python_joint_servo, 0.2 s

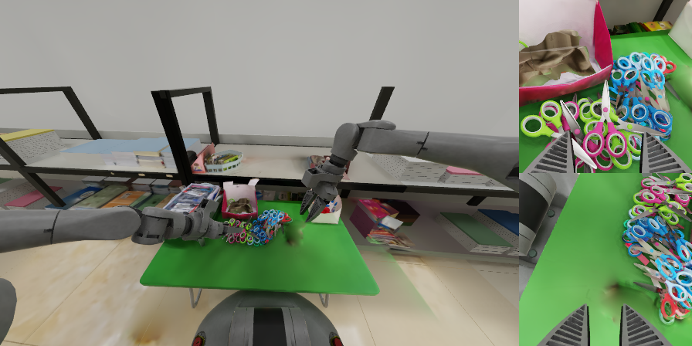R joints 39 -65 -92 -112 20 -26 77, 448 -160 194, -10 29 -95, 95 32 0, 33. L joints -61 87 150 -132 -89 13 14, 460 146 101, 51 -47 -72, -46 -86 23, 72. Base. Camera 42 25 658, 84 1 -54, 0 -100 0
right.servo_j([0.679, -1.132, -1.614, -1.956, 0.349, -0.459, 1.347])
right.gripper.move(0.033)
left.servo_j([-1.057, 1.512, 2.612, -2.308, -1.558, 0.228, 0.243])
left.gripper.move(0.072)
base.move(0.000, 0.000, 0.000)

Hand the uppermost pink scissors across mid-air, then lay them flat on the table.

right.gripper.move(0.034)
left.servo_j([-0.983, 1.434, 2.612, -2.277, -1.549, 0.112, 0.269])
left.gripper.move(0.073)
